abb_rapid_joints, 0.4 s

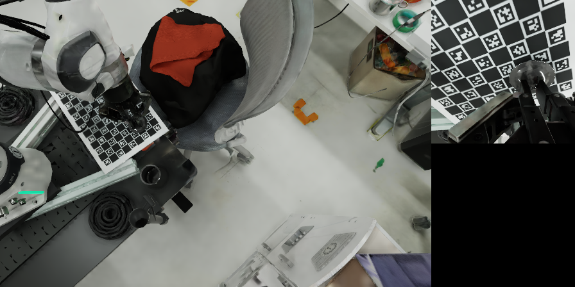R joints 15 4 -22 -162 -46 152 151, 78 301 238, 34 -15 -93, 42 91 0, 15. Camera 392 309 950, -18 16 -97, 66 75 0
MoveAbsJ [15.4,4.0,-22.3,-162.3,-45.5,152.0,151.5], vmax, fine, tool0;
g_MoveTo 14.8;

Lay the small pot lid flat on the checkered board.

MoveAbsJ [15.7,5.9,-21.7,-161.2,-44.5,152.6,151.8], vmax, fine, tool0;
g_MoveTo 0.1;
